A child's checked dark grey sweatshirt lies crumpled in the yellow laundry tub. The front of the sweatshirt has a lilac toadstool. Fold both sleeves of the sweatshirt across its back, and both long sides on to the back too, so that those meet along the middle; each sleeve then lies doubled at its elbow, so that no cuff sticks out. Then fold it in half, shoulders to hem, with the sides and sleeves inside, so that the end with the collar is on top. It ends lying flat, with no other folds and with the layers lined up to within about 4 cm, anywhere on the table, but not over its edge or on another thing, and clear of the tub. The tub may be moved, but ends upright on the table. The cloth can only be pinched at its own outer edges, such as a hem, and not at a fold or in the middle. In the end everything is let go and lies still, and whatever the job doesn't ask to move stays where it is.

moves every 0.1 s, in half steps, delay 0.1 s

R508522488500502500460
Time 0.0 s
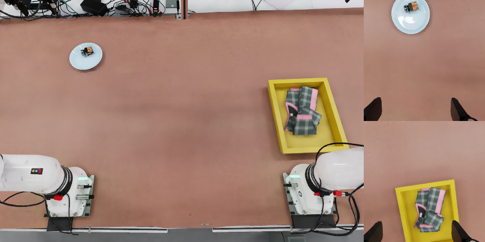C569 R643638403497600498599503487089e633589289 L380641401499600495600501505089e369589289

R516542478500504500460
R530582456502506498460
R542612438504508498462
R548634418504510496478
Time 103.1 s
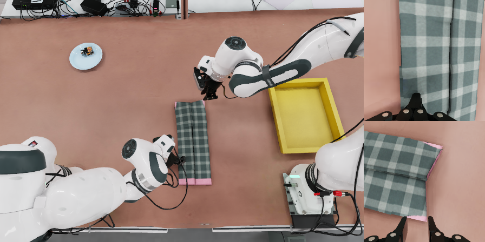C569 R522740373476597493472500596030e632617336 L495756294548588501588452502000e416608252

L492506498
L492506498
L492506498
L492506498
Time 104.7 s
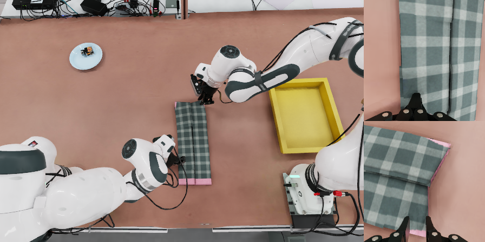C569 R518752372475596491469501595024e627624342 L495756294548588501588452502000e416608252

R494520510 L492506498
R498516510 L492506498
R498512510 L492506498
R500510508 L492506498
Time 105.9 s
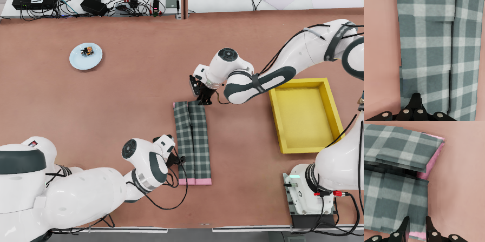C569 R517754373475596493471499596024e625626343 L495756294547588501588452502000e416608252

R504502498 L492506498
L492506498
L492506498
L492506498
L492506498
L492506498
L492506498
L492506498
L492506498
L492506498
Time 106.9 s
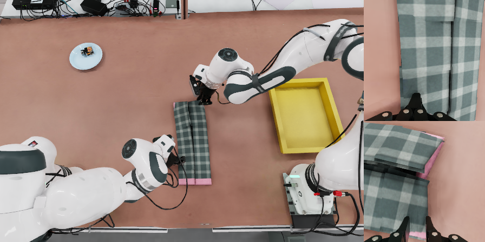C569 R517755373475597493471499596024e625626343 L495756294547588501588452502000e416608252

L492506498
L492506498
L492506498
L492506498
L492506498
L492506498
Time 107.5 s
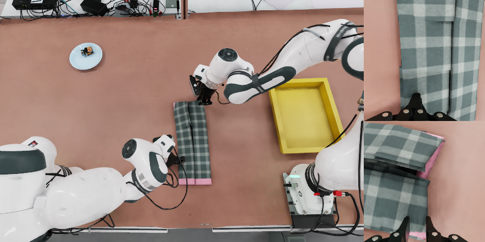C569 R517755373475597493471499596024e625626343 L495756294547588501588452502000e416608252

L492506498
L492506498
L492506498
L492506498
L492506498
L492506498
L492506498
L492506498
L492506498
L492506498
L492506498
L492506498
L492506498
L492506498
R502490500 L492506498
R506480502 L492506498
R498480508 L492506498
R492480514 L492506498
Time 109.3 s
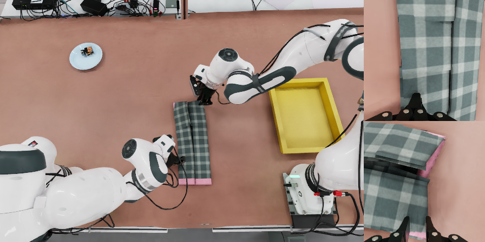C569 R517755373475597493471499596024e625626343 L495756294547588501588452502000e416608252

R488488512 L492506498
R486496510 L492506498
R486500510 L492506498
R484502510 L492506498
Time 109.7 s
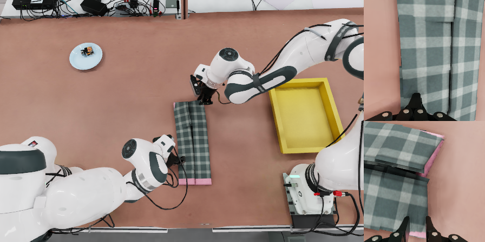C569 R518755373475596493472499596024e626626343 L495756294547588501588452502000e416608252

R484502510 L492506498
R486502510 L492506498
R486502512 L492506498
R486502512 L492506498
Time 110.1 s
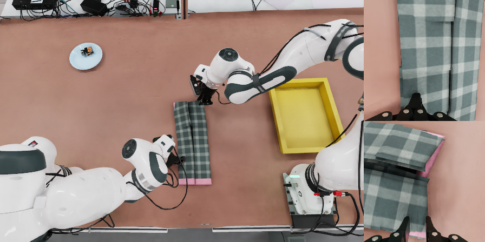C569 R518755373475596493472499596024e626626343 L495756294547588501588452502000e416608252

R488502512 L492506498
R490502510 L492506498
R496502506 L492506498
L492506498
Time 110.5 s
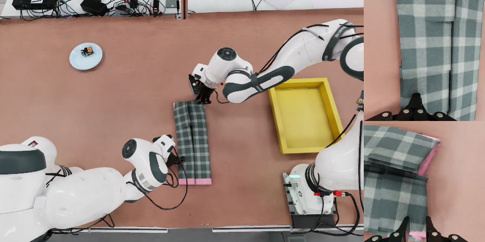C569 R516755375474596494472499596024e625627343 L495756294547588501588452502000e416608252

L492506498
R504502498 L492506498
R504502496 L492506498
R504502496 L492506498
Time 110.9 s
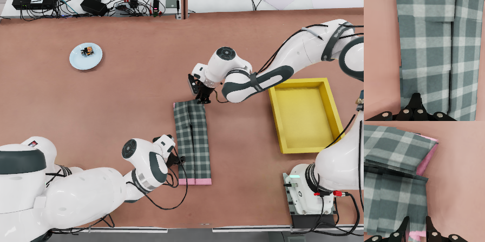C569 R515755375475597494471499596024e624628343 L495756294547588501588452502000e416608252

R504502496 L492506498
R502500496 L492506498
R502500496 L492506498
R502500496 L492506498
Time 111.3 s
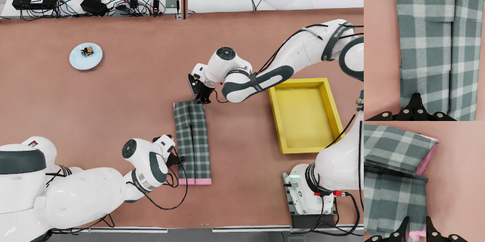C569 R516755375475597494471499596024e624628343 L495756294547588501588452502000e416608252

R502500496 L492506498
R502500496 L492506498
R502500496 L492506498
R502500496 L492506498
R502500496 L492506498
R502500496 L492506498
R502500496 L492506498
R502500496 L492506498
R502500496 L492506498
R502500496 L492506498
L492506498
L492506498
L492506498
L492506498
L492506498
L492506498
L492506498
L492506498
L492506498
L492506498
L492506498
L492506498
L492506498
L492506498
R502500496498498500511 L492506498
R502500496498498500511 L492506498
R502500496498500500510 L492506498
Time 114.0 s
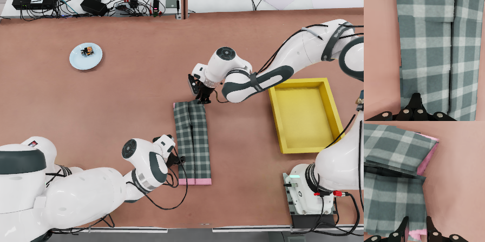C569 R516755375475597493470499596030e624628343 L495756294547588501588452502000e416608252

L492506498
L492506498
L492506498
L492506498
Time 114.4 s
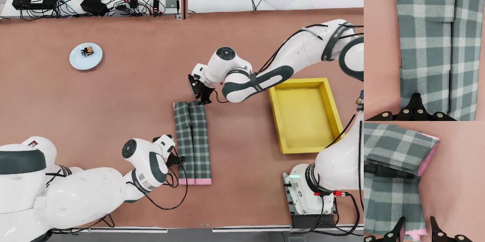C569 R516755375475597493470499595035e624628343 L495756294547588501588452502000e416608252

L492506498
L492506498
L492506498
L492506498
L492506498
L492506498
L492506498
L492506498
L492506498
L492506498
L492506498
R500498498498500500465 L492506498
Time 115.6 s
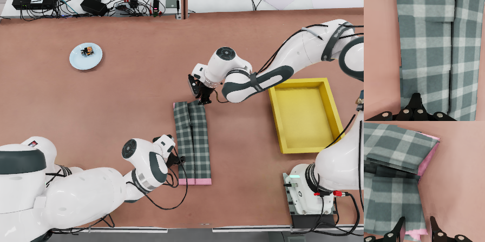C569 R516755375475597493470499595035e624628343 L495756294547588501588452502000e416608252

R500498498498500500465 L492506498
R500498498498500500467 L492506498
R502500496498500500483 L492506498
R500500500498502502488 L492506498
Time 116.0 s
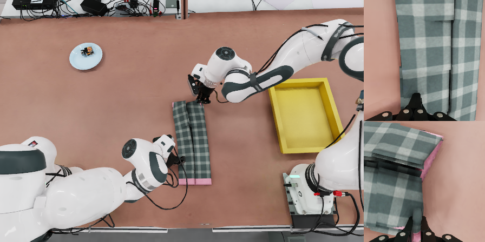C569 R516755375476597493470499595012e624628343 L495756294547588501588452502000e416608252

R500500500498502502488 L492506498
R500500500498502502488 L492506498
L492506498
L492506498
L492506498
L492506498
L492506498
L492506498
L492506498
L492506498
L492506498
L492506498
L492506498
L492506498
R500480500500504492490 L492506498
R500460502502508484490 L492506498
R502420498504514474490 L492506498
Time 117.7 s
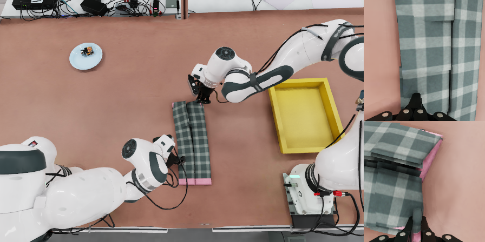C569 R516755374477597493470500595012e624627343 L495756294547588501588452502000e416608252

R500382496506522466490 L494506498
R500350478510524468490 L492506498
R502332462514526472490 L492506498
R510334442516524478490 L492506498
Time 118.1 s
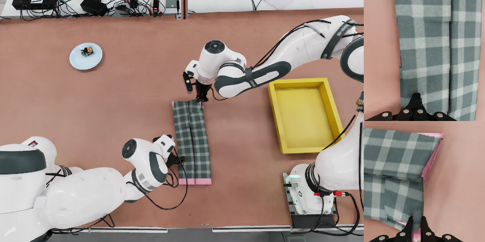C569 R515745372489599491476506597012e621622339 L495756294547588501588452502000e416608252

R520344428514524482490 L492506498
R528364410514522484490 L492506498
R536380402512522486490 L494506498
R540398392512520488490 L492506498
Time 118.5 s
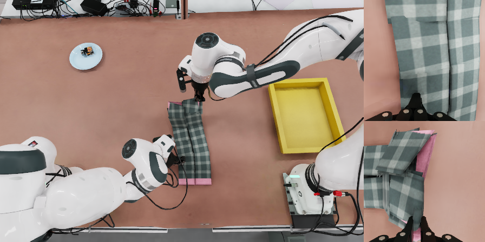C569 R512723361495600494483505598012e619609327 L495756294547588501588452502000e416608252

R542412386514520490490e498396320 L492506498
R542432380514518490490e488402300 L492506498
R544452392518518488490 L492506498
R544478426520514486490 L492506498
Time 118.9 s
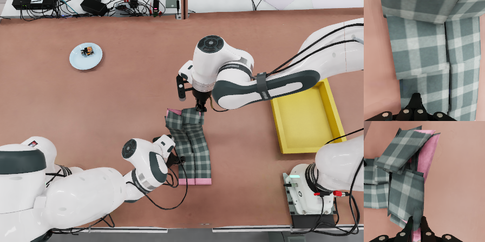C569 R512708341494599491489508599012e622598311 L495756294547588501588452502000e416608252

R542504426528514488490 L492506498
R534520414532514490490 L492506498
R524522390536514496490 L492506498
R514520376538512500490 L492506498
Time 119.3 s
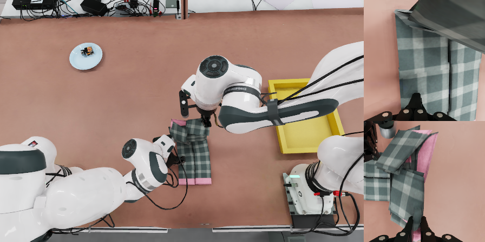C569 R517705327500600502492498600012e624592297 L495756294547588501588452502000e416608252

R508532368532510504490 L494494498
R506542370528508506490 L492482498
R508556386526508506490 L492468498
R508564398524508506490 L492454498
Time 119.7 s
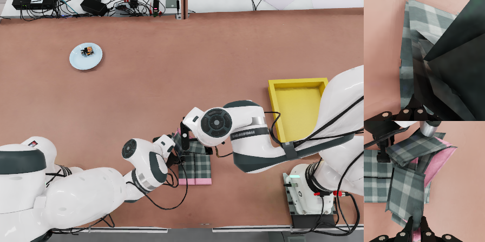C569 R518708307501598518495482598012e626590293 L495756294547588501588453502000e416608252

R506572414524508506490 L464430506500502506499
R502578426526508504490 L438408512498502510499
R496586434528508504490 L418396524496502514539
R494572458522506502490 L422398522492502512539
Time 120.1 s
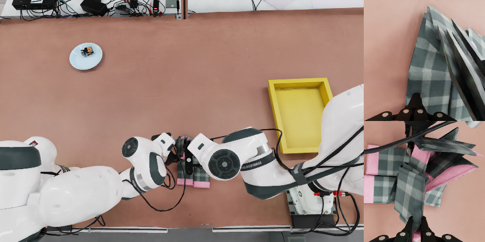C569 R520714293499597526498474597012e623590289 L491753297541591504591459501001e413605254

R494578460524506502490 L408390538490502514537
R494584462524508504490 L404390564492502518525
R496594458528510506490 L396390590492502524513e272428702
R496600460528510506490 L382386610494502530500e260442690
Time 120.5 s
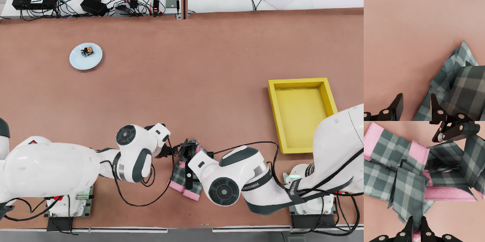C569 R520720286499595532500468595012e618590282 L482745302532595503595468502039e403597265

R496602466528510506490 L366382630494502538500e254456674
R496596478524508506490 L348378646494502544500e256466654
R494588488522508508490 L332370670498502550500e266476632
R492576496520506508490 L332370678504500548500e286482606
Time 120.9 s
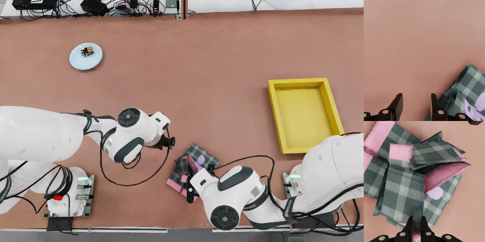C569 R520732278498591541505459591012e609591269 L476739310521598497598479502040e390592279

R490566498518506508490 L344374680508498542500e312490582
R490556500514506506490e456530418 L380388654512498528500e346496556
R488550502514504506490e462530424 L428410606510498512500
R488540504512504506528 L482440544506502496500
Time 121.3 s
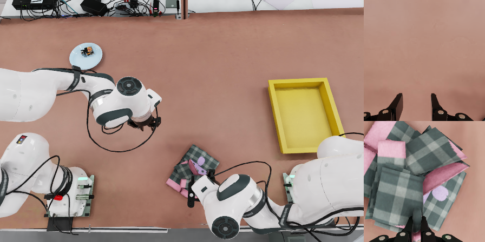C569 R521738276497589545507456589012e604593262 L457730329499600498600501503040e375590289

R490534506510506506528 L510464504504506492500
R490530508506506504528 L520474496504508492500
R492526510506506504516 L520474498504508492500
R492526512506506504500 L518474500504506492500
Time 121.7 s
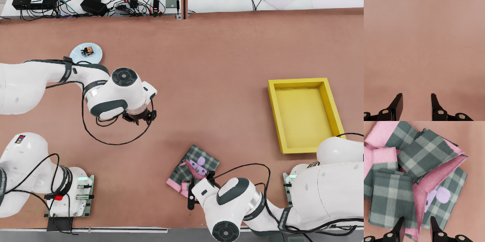C569 R520740275496588547506454588038e603595259 L453725334496600498600504504040e368590291

R494526512506506504500 L518476502504506492500
R496524512506504502500 L514478502502504492500
R498522510506504500500 L510482502500502492500
R500516508 L504488502
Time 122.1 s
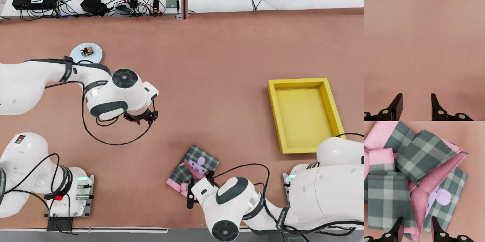C569 R519741276495588547509454588040e602595257 L454724334498600500600502502040e368590290

R500510504 L498496502
R502504502 L496502500
L494506498
R502474498492498498500 L496508496
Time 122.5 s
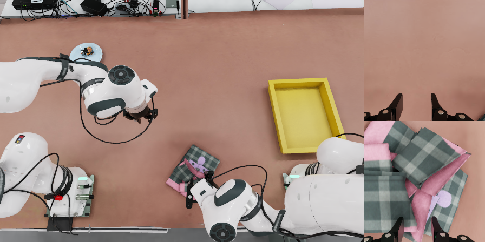C569 R519743277496587550510451587040e600597254 L455721334501600500600499502040e365590291

R502450496486494496500 L498508496
R504404494470490490500 L500504500
R514362490454484486500
R554340500438484486500
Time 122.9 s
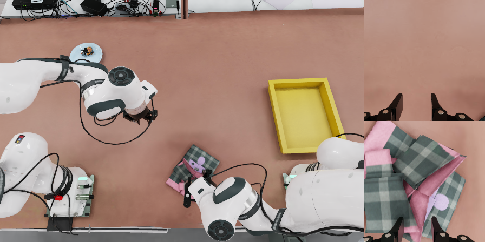C569 R516739277496588546508454588040e603595259 L455722334500600500600500502040e365590291

R594334512428484488500
R628362520428486492500
R650394516432486496500e740552788
R640430506446486500500e712572728
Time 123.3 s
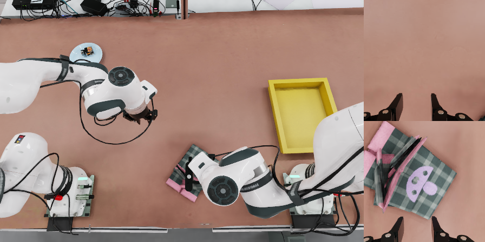C569 R523718282501597522504478597040e621591287 L455722334501600500600499502040e365590291

R618452500460484502500
R580472492474484504500
R548482494488486504500
R528490498498488504500
